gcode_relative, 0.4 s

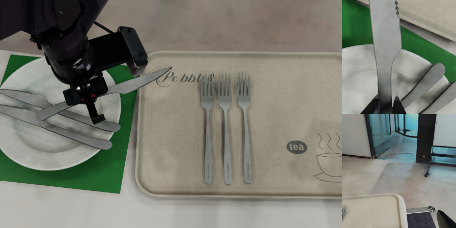R 247 -319 228, 99 -8 -8, -9 -100 -4, 88. L 409 109 73, 3 -5 -100, -93 -38 -1, 13. Camera 73 -23 678, 45 0 -89, 1 -100 0

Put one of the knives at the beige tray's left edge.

T2 G91 G1 X-29.0 Y-59.4 Z0.5 A0.5 B-1.3 C38.5 S0.0
